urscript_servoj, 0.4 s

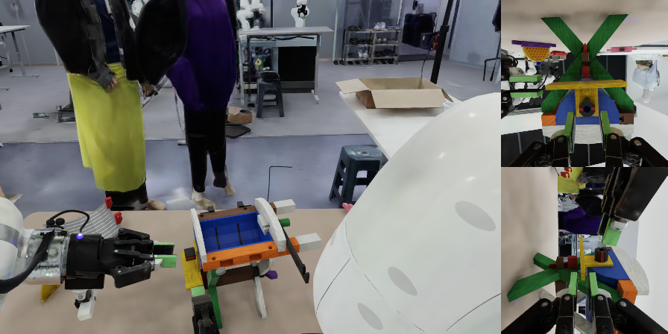R joints 76 17 -4 -139 -122 103 71, 375 80 97, 96 30 1, -1 0 100, 16. L joints -9 -8 1 -154 -103 114 -34, 436 141 138, 28 -93 -23, 96 29 -1, 32. Camera -90 -28 567, 90 3 -44, 3 -100 -2
servoj([1.3188, 0.2885, -0.0710, -2.4272, -2.1350, 1.8013, 1.2323]) # right
rq_move(209) # right
servoj([-0.1562, -0.1425, 0.0132, -2.6794, -1.8006, 1.9820, -0.5877]) # left
rq_move(162) # left

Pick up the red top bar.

servoj([1.3505, 0.2572, -0.0360, -2.3973, -2.0899, 1.7421, 1.1842]) # right
rq_move(210) # right
servoj([-0.1569, -0.1425, 0.0131, -2.6788, -1.7963, 1.9802, -0.5927]) # left
rq_move(164) # left
